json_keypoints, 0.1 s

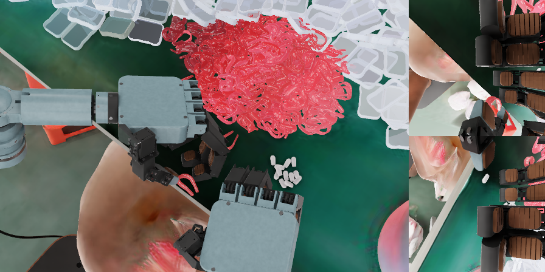R 438 -100 23, 16 -6 -99, -99 -3 -16, 27, tips -73 -77 105, -74 -112 111, -52 -124 110, -14 -82 62, 5 -92 53. L 427 -7 42, -45 -31 -84, 85 -45 -28, 18, tips -70 82 100, -72 115 108, -44 111 100, -12 82 62, 8 92 53. Camera 287 -141 756, 27 20 -94, 62 -79 1
{"right": {"points": [419.0, -93.2, 141.0, 461.1, -99.8, 26.5, 415.0, -101.0, 19.1], "thumb": [-72.9, -77.1, 104.5], "index": [-74.3, -111.7, 111.3], "middle": [-52.3, -124.2, 110.2], "ring": [-14.2, -81.9, 62.3], "little": [5.4, -92.1, 53.5]}, "left": {"points": [480.2, 30.2, 142.7, 442.4, -16.0, 36.9, 410.6, 1.1, 47.5], "thumb": [-70.5, 82.0, 100.2], "index": [-72.2, 115.3, 108.3], "middle": [-44.2, 111.1, 99.9], "ring": [-12.1, 82.5, 61.6], "little": [8.2, 91.7, 52.9]}}

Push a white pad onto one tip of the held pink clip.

{"right": {"points": [419.0, -93.2, 141.0, 462.4, -99.8, 26.6, 413.6, -101.1, 18.8], "thumb": [-72.9, -77.4, 104.2], "index": [-74.3, -111.6, 111.3], "middle": [-52.2, -123.8, 110.0], "ring": [-14.2, -81.6, 61.6], "little": [5.4, -91.8, 52.8]}, "left": {"points": [495.7, 34.4, 139.5, 445.5, -14.2, 40.4, 416.9, 1.1, 53.6], "thumb": [-70.9, 82.0, 100.4], "index": [-72.3, 115.5, 108.4], "middle": [-44.2, 110.9, 99.7], "ring": [-12.0, 82.3, 61.0], "little": [8.2, 91.7, 52.8]}}
